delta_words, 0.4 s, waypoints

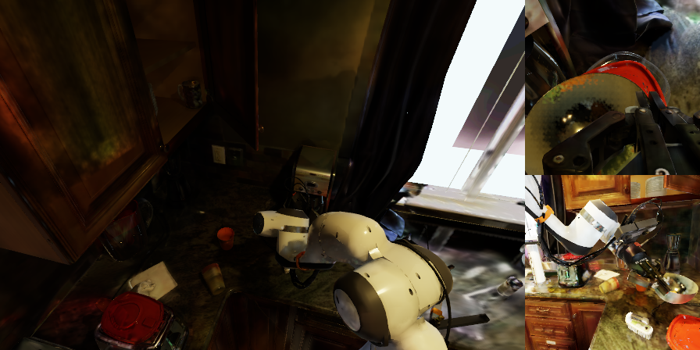R 223 849 739, 69 56 45, 45 15 -88, 8. Camera 1062, 0 62 79, 100 0 0

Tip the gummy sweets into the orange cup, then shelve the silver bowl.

R left 171 down 6 near 8 tipnear 4 cw 2 tipleft 4 close 8
